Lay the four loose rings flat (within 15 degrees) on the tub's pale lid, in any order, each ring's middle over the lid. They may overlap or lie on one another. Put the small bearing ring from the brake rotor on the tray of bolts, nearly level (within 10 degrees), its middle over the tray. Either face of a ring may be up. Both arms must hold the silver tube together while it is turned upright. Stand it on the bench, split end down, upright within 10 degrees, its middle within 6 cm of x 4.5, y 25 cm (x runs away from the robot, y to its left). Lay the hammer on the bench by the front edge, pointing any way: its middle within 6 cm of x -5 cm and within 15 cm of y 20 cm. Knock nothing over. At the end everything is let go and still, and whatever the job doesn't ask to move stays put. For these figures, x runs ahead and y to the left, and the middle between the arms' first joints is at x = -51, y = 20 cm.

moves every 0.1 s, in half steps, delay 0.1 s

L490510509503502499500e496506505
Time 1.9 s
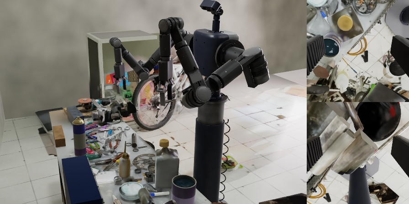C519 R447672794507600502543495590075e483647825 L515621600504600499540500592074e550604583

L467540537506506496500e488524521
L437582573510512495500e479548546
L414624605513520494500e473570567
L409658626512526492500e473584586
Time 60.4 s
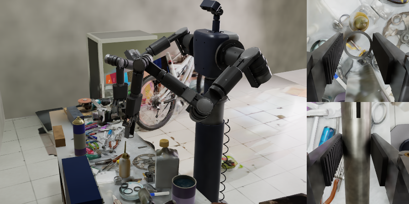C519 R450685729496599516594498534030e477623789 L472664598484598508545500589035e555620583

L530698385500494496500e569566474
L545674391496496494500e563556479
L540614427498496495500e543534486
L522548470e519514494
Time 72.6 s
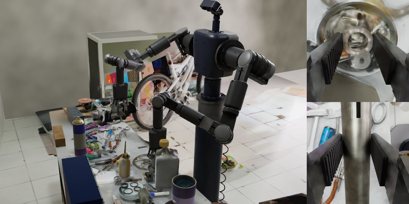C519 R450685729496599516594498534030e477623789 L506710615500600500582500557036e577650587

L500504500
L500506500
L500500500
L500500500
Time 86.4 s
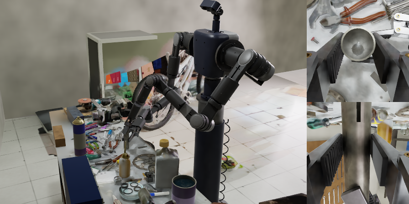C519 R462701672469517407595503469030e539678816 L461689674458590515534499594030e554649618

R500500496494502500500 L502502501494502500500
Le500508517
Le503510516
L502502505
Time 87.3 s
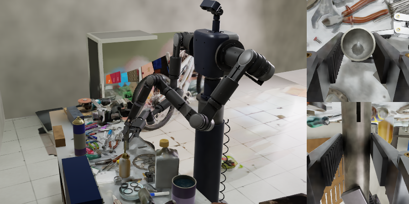C519 R462701671468515406595502468030e543678812 L461689674458590513535503594030e554650620

R500504500 L500504500
R500504500 L500504500
R500504500 L500504500
R500504500 L500504500e504508512
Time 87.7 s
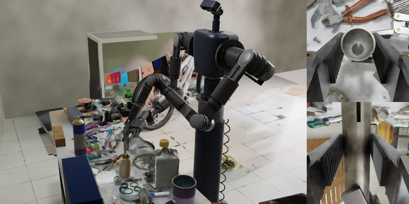C519 R462702672468515406595502468030e543678812 L461690674458590513535503594030e555650620

R500504500 L500504500e504508512
L503506503
R501504498 L502504501
R501504498 L500506500
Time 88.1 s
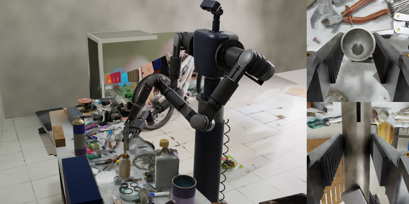C519 R462702672468514406595502468030e543678811 L461690674458590513535503594030e555651621

R500500500 L500500500
R500500500 L500500500
hold
hold
R500500500500500500527 L500502500500500500526
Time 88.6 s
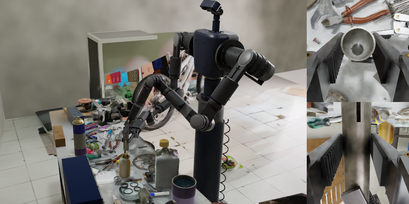C519 R462702672468514406595502467030e544678811 L461690674458590513535503594031e555651621

R500500500500500500527 L500502500500500500526
R500500500500500500520 L500502500500500500520
L500500500500500500506
hold
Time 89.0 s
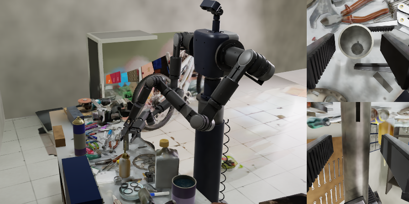C519 R462702671468514406595502468055e542678813 L461691674458590513535503594054e555651621

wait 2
R505488515508496501500 L508482496
R510478529515494501500 L517464494
R515472535519488507500 L520448492
R507478533517490506500 L510466495
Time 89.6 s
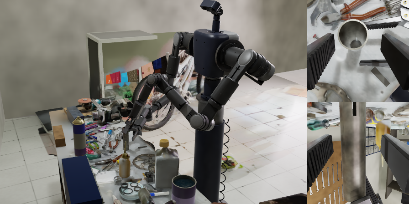C519 R464700675471521407595501470055e535677822 L464687674459590513535502594055e555650621

R502470541523490508500 L511462493498500499500
R498436546526482512495 L514444480498500495500
R481408551527476519495 L506430472498502495500
R468394546525476518493 L501428464496502492500
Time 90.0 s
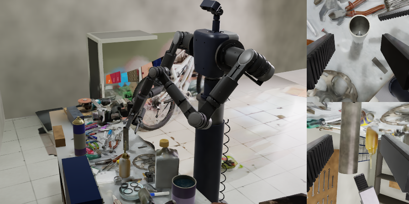C519 R467691683481536409598510483052e516669834 L468678670462592512535503594055e551646619

R463390542523476517500 L499426463496502492500
R460388539521476518500 L497426463496502492500e460430475
R462386539521476518500 L499428461495502490500e462424471
R462388539523476517500 L499428457495500492500
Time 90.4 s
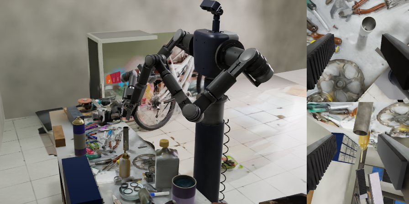C519 R461668693495552415597522507048e492652836 L469661663470595510538502592055e543633616

R462388539523476517500 L498426459495500492500
R462396533522476517500 L500434466496502492500
R469408527522476517500 L498442471498500495500e482440480
R480444514511488510500e458430482 L497466484e489460483
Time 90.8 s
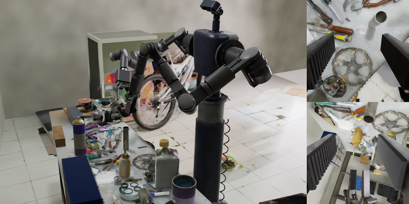C519 R456650701503565424592528528048e477636833 L469650656476597508539502592055e538622613

R490476498e485474499 L496488492
hold
hold
R495502502502498501500e499498497
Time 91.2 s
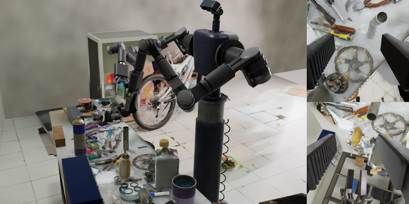C519 R455645701503567426590531532048e472628831 L469647654477597507538503592055e537618612

R486506508504498506500e499498497
R473508516505498510500e500500500
R461512526507496515500e499502502
R448518536510494519500e501502503
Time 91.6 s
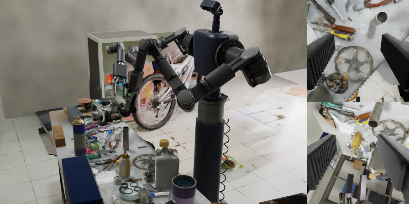C519 R451647704501570428587535535048e472628831 L469647654477597507538503592055e537618612

R439520544513492522500e499502502
R430524555516492525500e501502503
R427524565518492526500e501502503
R423528576523490525500e501502503
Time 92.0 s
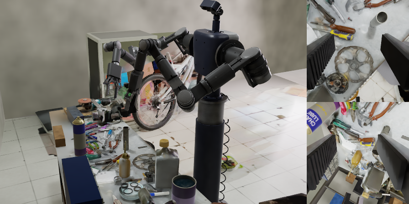C519 R435652716490578438575547547048e472628832 L469647654477597507538503592055e537618612

R425528583525488524500e499502502
R427528594527488520500e500502504
R430528602527486519500e500502504
R436528609529486515500e500504504
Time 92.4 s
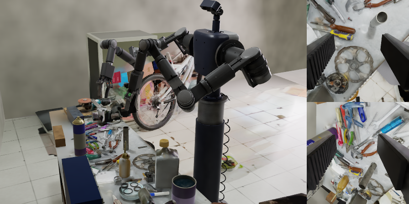C519 R419658736482587453560547564048e472629832 L469647654477597507538503592055e537618612

R446526610530486511500e500502504
R455526616531484509500e500502504
R464524615528482504500e502504507
R474522612526484499500e500502504
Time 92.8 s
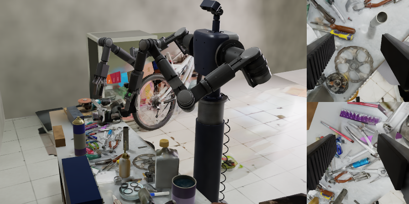C519 R410664758480593470548536580048e472629833 L469647654477597507538503592055e537618612

R484520611525484496500e500502506
R493518604523484496500e502502507
R501516596520486492500e500502504
R508514588519486490500e500500504
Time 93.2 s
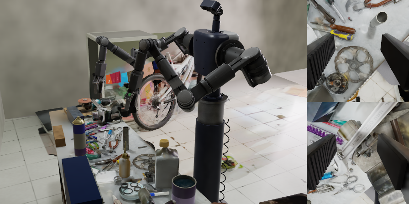C519 R408668781486598485537519591048e473629834 L469647654477597507538503592055e537618612

R511510574515488488500e499500504
R512508564510490489500e501500503
R514506554508490490500e500502504
R513504541507492492500e501502503
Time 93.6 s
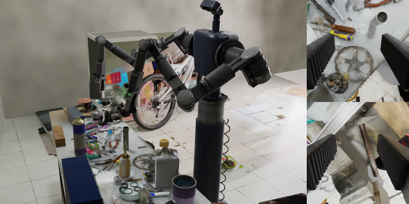C519 R410670797494600495529506596048e473630835 L469647654477597507538503592055e537618612

R510502531505496493500e501502503
R506502517e501502503
R502502505e501502503
hold
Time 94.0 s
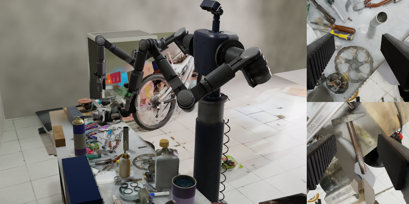C519 R412671802499600498526503596048e473631836 L469647654477597507538503592055e537618612

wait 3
R497522497499494502500e507512505
R497578486492480504500e529544515
R504636478485470505500e554578526
R515664478483468506500e573592533
